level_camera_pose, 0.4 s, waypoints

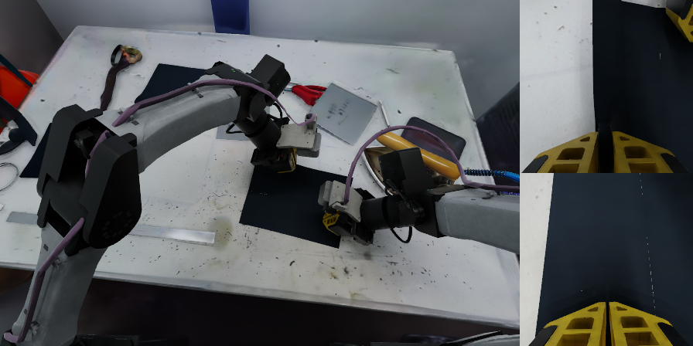R 144 585 206, -65 75 15, 24 2 97, 2. L 66 542 320, 55 82 -14, -24 -1 -97, 9. Camera 600, 0 88 48, 100 0 0
R536646301435575515524502597002 L516635330555582486476499403009

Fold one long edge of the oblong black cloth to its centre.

R537647301436575516525501597001 L516637329554583485476498403000
